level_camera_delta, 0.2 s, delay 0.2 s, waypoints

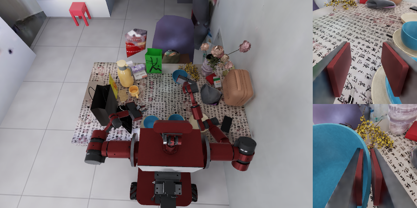R 255 1151 848, 22 57 79, 91 17 -38, 7. L -117 1211 583, 78 44 45, 51 -1 -86, 33. Camera 1375, -1 89 46, 100 2 0

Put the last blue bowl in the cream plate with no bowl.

R511498503500502500493 L501504498500500501501
